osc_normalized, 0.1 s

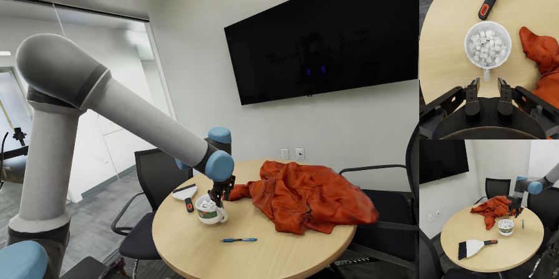R 564 -91 123, 10 25 -96, 97 -24 4, 39. Camera -19 -514 561, 79 56 -25, 52 -82 -23

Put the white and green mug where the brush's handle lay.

[0.005, 0.021, -0.048, 0.000, 0.000, 0.000, 0.09]
